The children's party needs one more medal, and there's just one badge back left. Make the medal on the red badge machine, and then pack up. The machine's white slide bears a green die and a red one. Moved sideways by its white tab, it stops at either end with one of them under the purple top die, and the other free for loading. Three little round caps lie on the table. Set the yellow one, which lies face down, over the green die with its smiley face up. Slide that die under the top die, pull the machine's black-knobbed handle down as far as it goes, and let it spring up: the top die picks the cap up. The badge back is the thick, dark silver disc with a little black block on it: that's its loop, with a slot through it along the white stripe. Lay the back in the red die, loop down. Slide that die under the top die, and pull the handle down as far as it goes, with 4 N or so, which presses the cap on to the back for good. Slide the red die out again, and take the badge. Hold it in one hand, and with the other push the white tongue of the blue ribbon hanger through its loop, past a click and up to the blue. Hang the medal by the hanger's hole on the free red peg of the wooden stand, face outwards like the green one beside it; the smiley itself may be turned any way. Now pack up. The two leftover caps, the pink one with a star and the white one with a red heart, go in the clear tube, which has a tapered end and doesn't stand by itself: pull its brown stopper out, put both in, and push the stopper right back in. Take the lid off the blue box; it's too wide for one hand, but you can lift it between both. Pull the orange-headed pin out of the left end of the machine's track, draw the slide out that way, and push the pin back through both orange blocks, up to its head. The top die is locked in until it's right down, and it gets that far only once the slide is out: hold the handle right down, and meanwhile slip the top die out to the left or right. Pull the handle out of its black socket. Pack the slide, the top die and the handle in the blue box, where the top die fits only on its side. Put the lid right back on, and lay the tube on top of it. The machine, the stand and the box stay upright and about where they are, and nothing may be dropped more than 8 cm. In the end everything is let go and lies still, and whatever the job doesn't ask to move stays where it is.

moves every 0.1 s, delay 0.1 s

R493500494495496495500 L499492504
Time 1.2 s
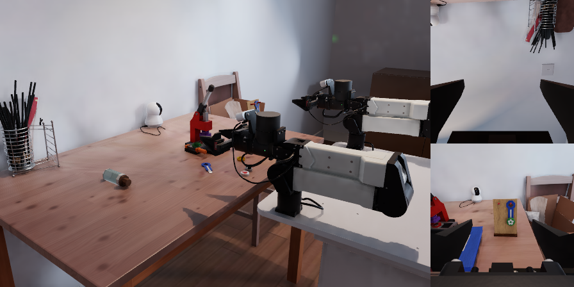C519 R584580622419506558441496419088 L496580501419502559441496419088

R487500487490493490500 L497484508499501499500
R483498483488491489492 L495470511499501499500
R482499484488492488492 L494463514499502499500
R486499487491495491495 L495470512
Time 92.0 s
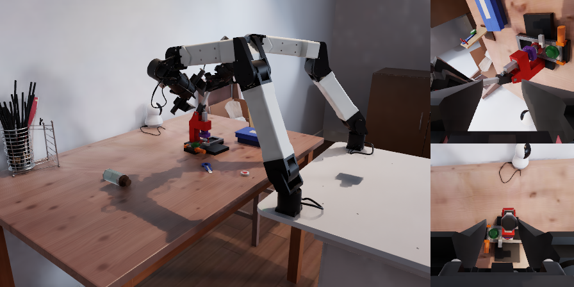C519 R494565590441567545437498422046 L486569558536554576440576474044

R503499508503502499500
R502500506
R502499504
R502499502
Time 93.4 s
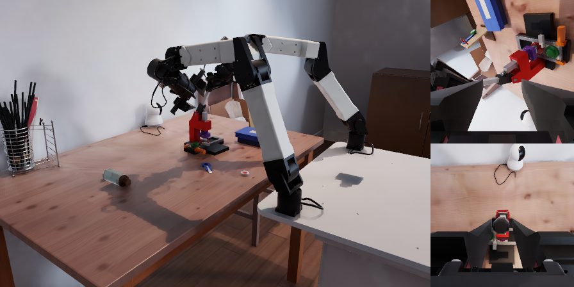C519 R494565592443567548436501423027 L486569558536554576440576474044

R500501500500500500490
R500503500500500500490
R500502500500500500490
R500502500500500500495
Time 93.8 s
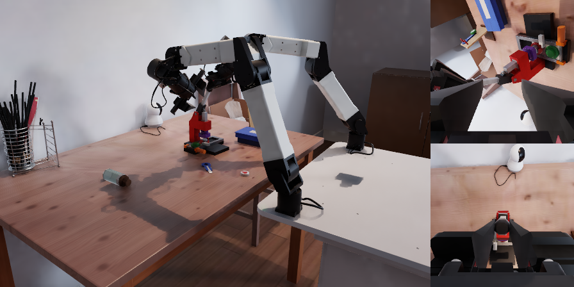C519 R494564592443566548436500423021 L486569558536554576440576474044

R500502500500500499495
R500502500500500499495
R500502500500500500505
hold
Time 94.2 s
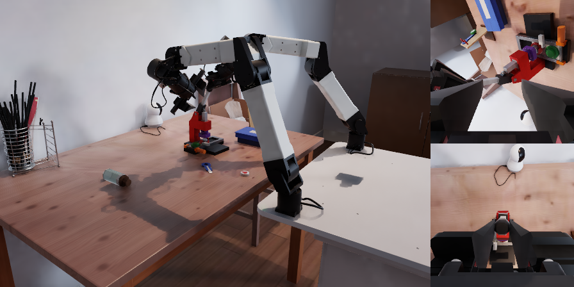C519 R494564592443566548436500423021 L486569558536554576440576474044

hold
hold
hold
R503504497501500501500
R506506495503500503500
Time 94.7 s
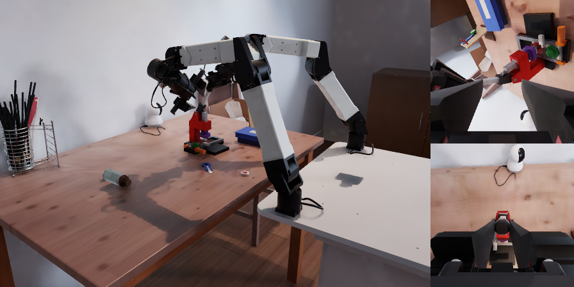C519 R495564592442566549436500423021 L486569558536554576440576474044

R509511491505500505500
R509512490505500506500
R508512490504499506500
R504508494502499503500
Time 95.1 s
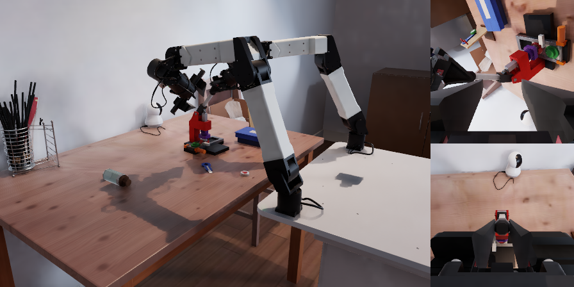C519 R498567590438557554435501424021 L486569558536554576440576474044

R503507495501499502500
R504509494501499501500
R505510494502498501500
R505511494501498501500
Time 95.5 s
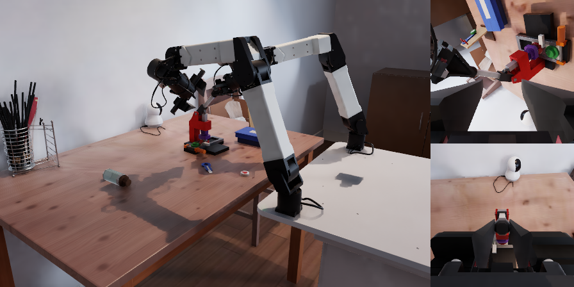C519 R499569588436552556434500425021 L486569558536554576440576474044

R504510494501498501500
R504510494501499501500
R503509495
R502507497
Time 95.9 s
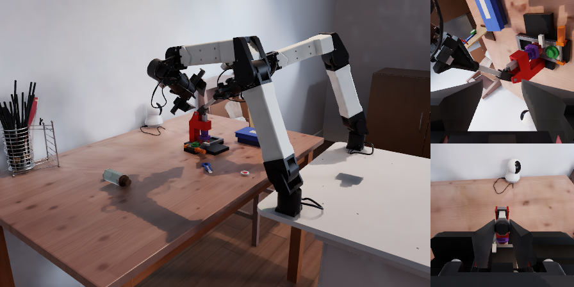C519 R501571587434548558434500425021 L486569558536554576440576474044

R501506497
R501506497
R501505497
R501506498
R501505497
R501505497
R501505497
R502507496500498500500
R503510496501498501500
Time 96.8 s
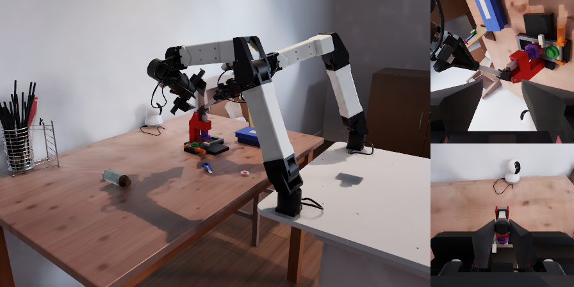C519 R501571587433547558434499425021 L486569558536554576440576474044

R502509496
R502508496502499501500
R502509496
R502508496501499501500
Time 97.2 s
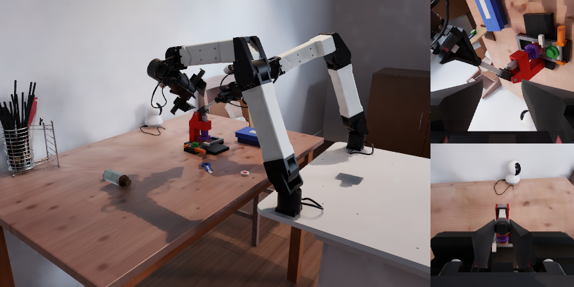C519 R502573586432544559434500424021 L486569558536554576440576474044

R502509497501498501500
R502510496502498501500
R501508497
R501509497501499500500
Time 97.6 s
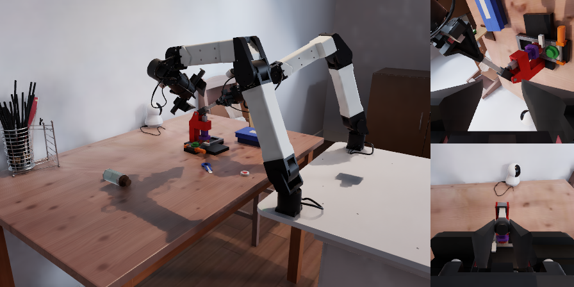C519 R503575585430540560435500424021 L486569558536554576440576474044

R502510497501499501500
R501509497
R501509498
R501509498
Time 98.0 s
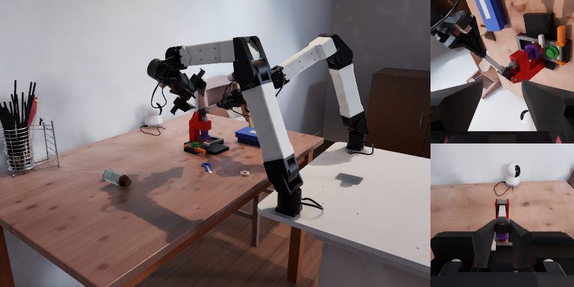C519 R504577584430538560435500424021 L486569558536554576440576474044

R501509498
R501511497500499499500
R502514497
R502514497
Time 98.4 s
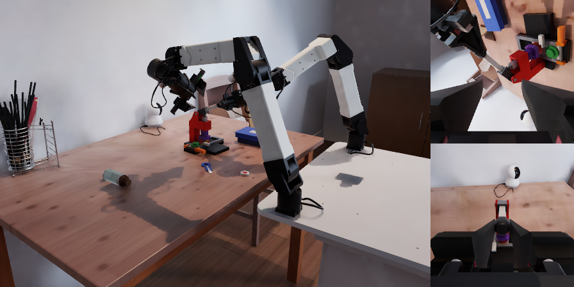C519 R504578584429535561434499425021 L486569558536554576440576474044

R502517496499498497500
R503520495499498496500
R503520495499498495500
R503520495499498494500
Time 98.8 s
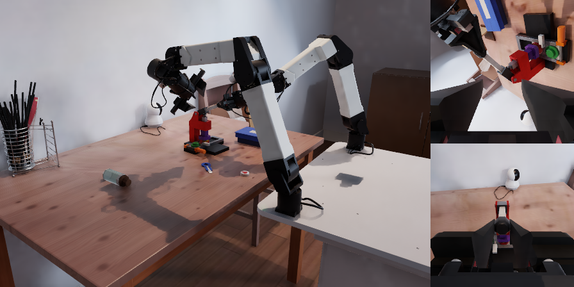C519 R504578584429533562434497425021 L486569558536554576440576474044

R503520495499497494500
R503520495499497494500
R503519495499497494500
R503518495499497494500
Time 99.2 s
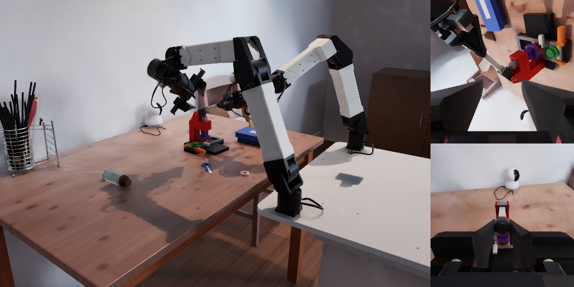C519 R504578584429533562434497425021 L486569558536554576440576474044

R503518495499497494500
R502518495499497494500
R503519495499497494500
R503519495499497493500
R501512497499497493490
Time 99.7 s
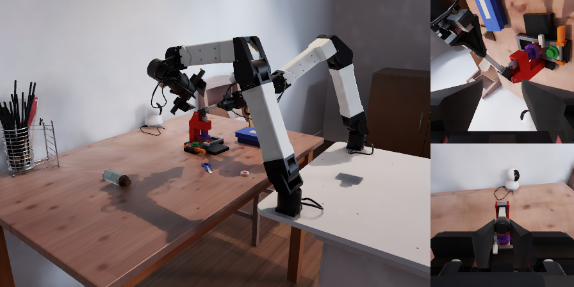C519 R504578584429533562434496425021 L486569558536554576440576474044

R500507498499497492490
R499503499498497492490
R498498500498497494490
R498499500498498496528
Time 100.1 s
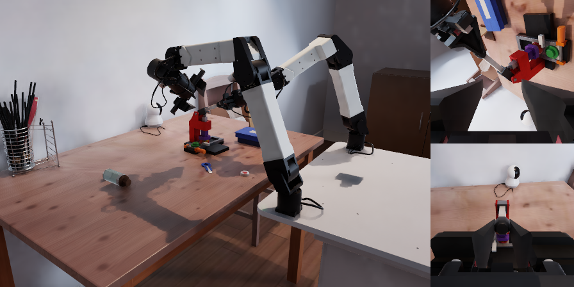C519 R504577584430537561434499425021 L486569558536554576440576474044

R499501500499498498528
R500498500500500500518
R499491500500501503500
R498490500500501503500
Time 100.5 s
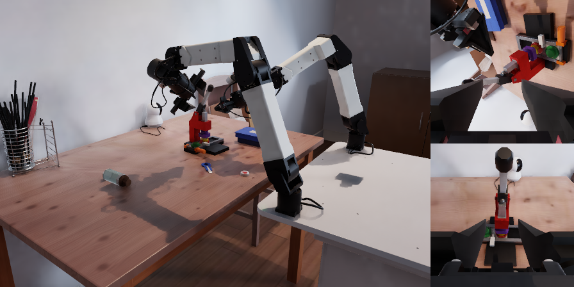C519 R504580585431542559436503423047 L486569558536554576440576474044

R498489499500501504500
R499491500500501503500
R500494500
R500495500
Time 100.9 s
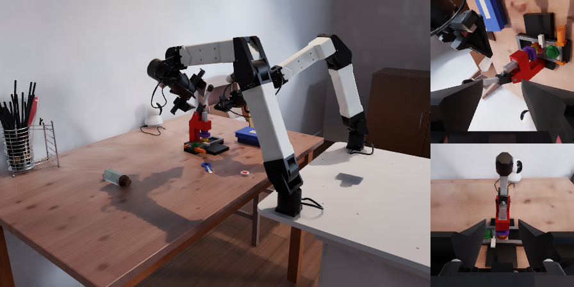C519 R504579585430541559436502423047 L486569558536554576440576474044

R500495500
R500496500
hold
hold
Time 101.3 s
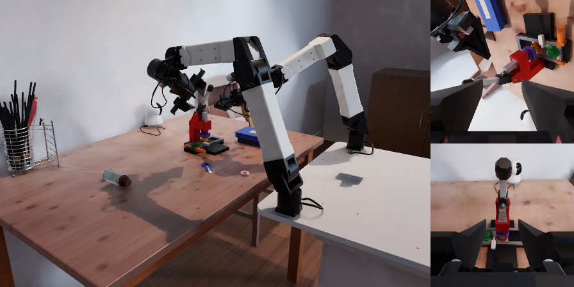C519 R504578585430540559436501423047 L486569558536554576440576474044

hold
R508497493
R516495486
R516510481498500497479
R512527482496500493479
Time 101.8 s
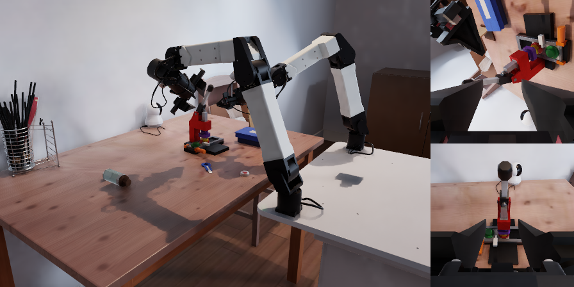C519 R506576581429540559436500423042 L486569558536554576440576474044

R509535485495500492488
R500539492495500493500
R492540497495499494500
R488543501495499493500
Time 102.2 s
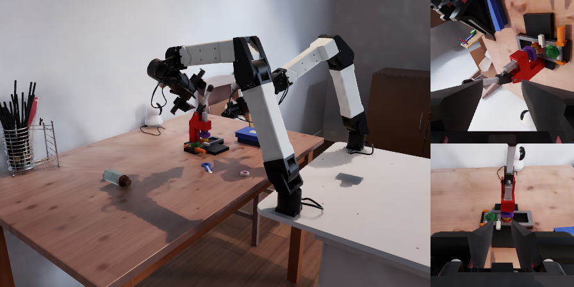C519 R508589576433549556436501423026 L486569558536554576440576474044

R491526502496500496500
R489525503497500497500
R485530505497500497500
R483540508496500495500
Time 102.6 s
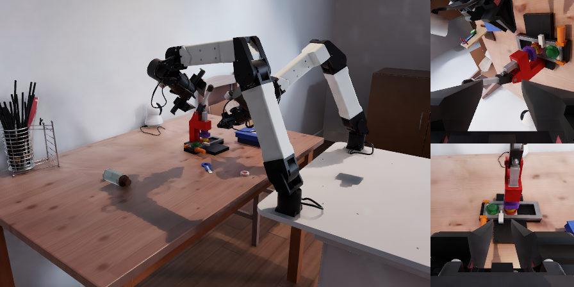C519 R503599577435553555435500424026 L486569558536554576440576474044

R490528506497499496500
R489522507
R486520508
R490520508
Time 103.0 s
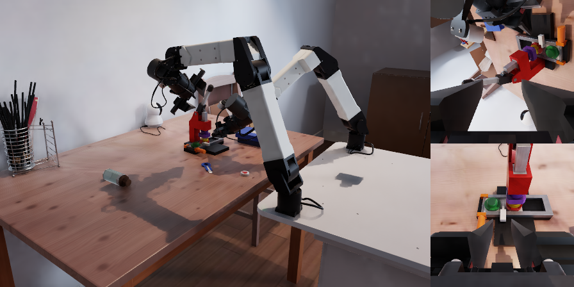C519 R499607580437556553435499424026 L486569558536554576440576474044

R492517508
R490514507
R491515507
R495512505
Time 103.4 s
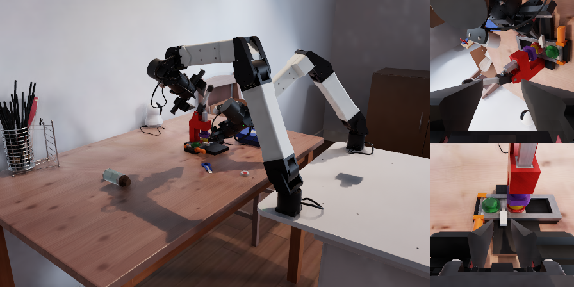C519 R496611583437556553435499424026 L486569558536554576440576474044

R495510504
R495510504
R495512505
R496512505
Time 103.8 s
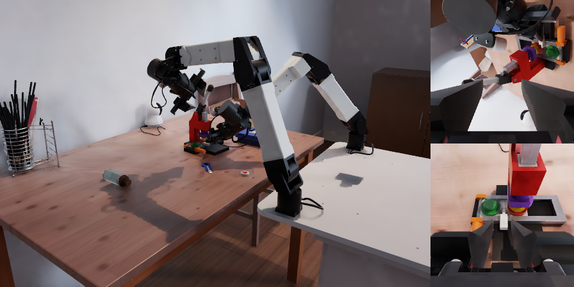C519 R494613584437556553435499424026 L486569558536554576440576474044

R496511504
R496510504
R498509502
R500508502
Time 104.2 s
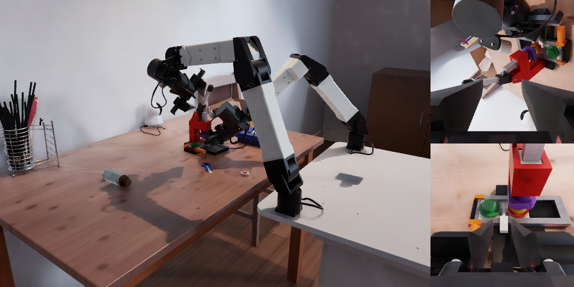C519 R492615585437556553435499424026 L486569558536554576440576474044

R500506501
R500507501
R501507501
R501507501
R501505500
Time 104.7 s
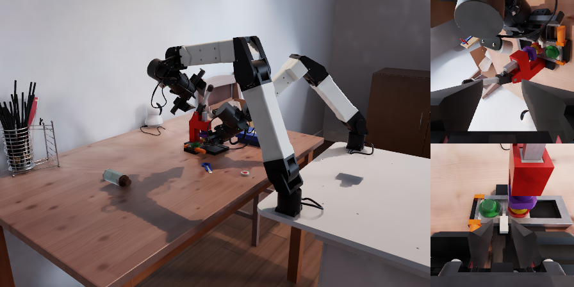C519 R492615586437556553436500423026 L486569558536554576440576474044

R501504500
R501503500
hold
hold
